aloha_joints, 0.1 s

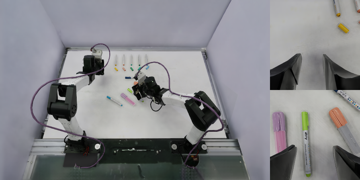R joints 38 99 51 12 -3 -4, 343 -18 69, 60 56 -58, 69 -73 0, 61. L joints -7 104 64 6 2 1, 491 246 102, 82 -13 -55, -15 -99 0, 40. Camera -164 13 954, 50 -1 -87, 0 -100 1
[-0.115, 1.818, 1.117, 0.110, 0.038, 0.016, 0.43, 0.664, 1.722, 0.890, 0.214, -0.057, -0.076, 0.66]

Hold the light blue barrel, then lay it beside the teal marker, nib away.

[-0.115, 1.818, 1.117, 0.110, 0.038, 0.016, 0.44, 0.691, 1.691, 0.848, 0.246, -0.080, -0.087, 0.67]
